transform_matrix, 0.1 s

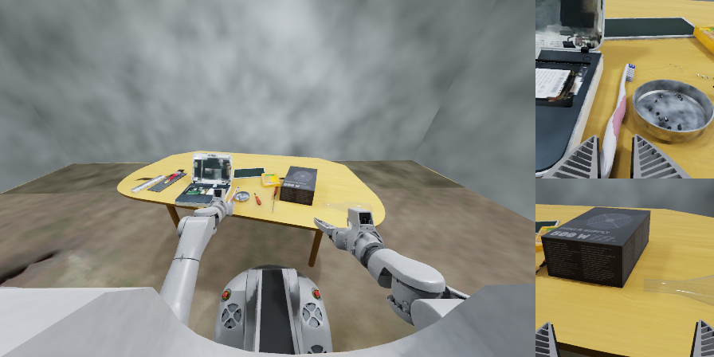R 190 -229 122, 89 0 -45, 0 -100 0, 119. L 422 229 16, 86 0 -50, 1 -100 1, 28. Base. Camera -236 24 572, 86 -1 -52, -1 -100 0
right matrix: 0.446 0.003 0.895 0.190 0.005 -1.000 0.001 -0.229 0.895 0.005 -0.447 0.122; gripper: 0.119
left matrix: 0.504 0.009 0.864 0.422 0.012 -1.000 0.003 0.229 0.864 0.009 -0.504 0.016; gripper: 0.028
base: 0.000 0.000 0.000

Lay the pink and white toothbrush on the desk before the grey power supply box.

right matrix: 0.447 0.002 0.895 0.190 0.005 -1.000 0.000 -0.229 0.895 0.004 -0.447 0.122
left matrix: 0.504 0.007 0.864 0.428 0.011 -1.000 0.002 0.228 0.864 0.008 -0.504 0.017; gripper: 0.030
